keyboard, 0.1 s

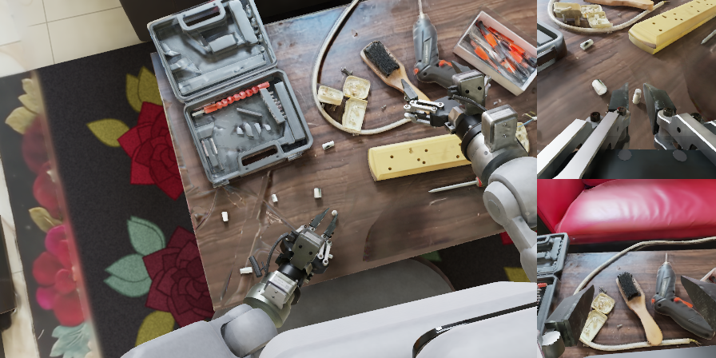R 268 1079 334, -28 59 76, 94 0 35, 88. L 118 1234 110, 50 48 72, 84 -6 -54, 17. Camera 1274, 0 99 14, 100 0 0

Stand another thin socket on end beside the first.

L> d1 r5 s2 k3 q3 l1
